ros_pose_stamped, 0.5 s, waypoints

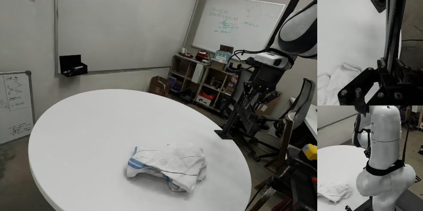R 372 -270 240, 2 0 -100, -95 -30 -2, 19. Camera 380 447 415, 44 -80 -41, -79 -56 26
pose: {position: {x: 0.3723, y: -0.2700, z: 0.2403}, orientation: {x: -0.806, y: 0.592, z: -0.011, w: 0.006}}
gripper: {position: 0.0185}

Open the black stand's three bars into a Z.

pose: {position: {x: 0.4227, y: -0.2417, z: 0.2416}, orientation: {x: -0.804, y: 0.594, z: 0.001, w: -0.001}}
gripper: {position: 0.0000}
